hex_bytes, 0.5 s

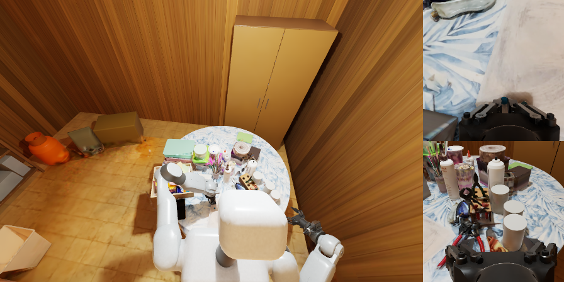R 519 1100 371, -29 59 75, 93 -2 38, 89. L 51 1289 486, 20 98 2, 10 0 -100, 12. Camera 1308, 1 74 67, 100 -2 0

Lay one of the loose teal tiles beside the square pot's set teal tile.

8008008008008008000006D86BE3AC7D37FF8A3FFF
